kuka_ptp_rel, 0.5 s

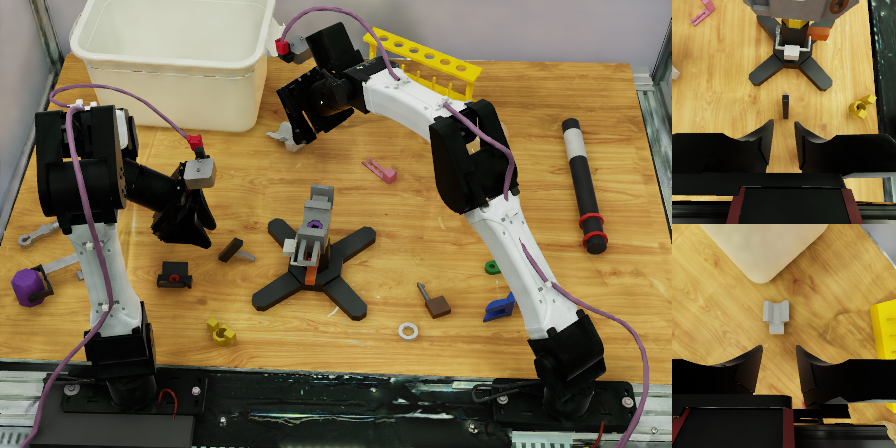R joints 36 146 129 -30 -7 -7, 503 78 68, 49 50 -72, 71 -70 0, 50. L joints 9 99 56 -61 55 107, 261 227 73, 0 -83 -56, -100 0 1, 32. Camera -668 0 1199, 64 2 -77, 3 -100 0

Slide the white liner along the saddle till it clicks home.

R: PTP_REL {A1 0.15, A2 1.29, A3 2.01, A4 -0.78, A5 0.15, A6 -0.33}
R: GRIP(49.7)
L: PTP_REL {A1 0.00, A2 0.00, A3 -0.10, A4 0.00, A5 0.00, A6 0.00}
L: GRIP(32.8)
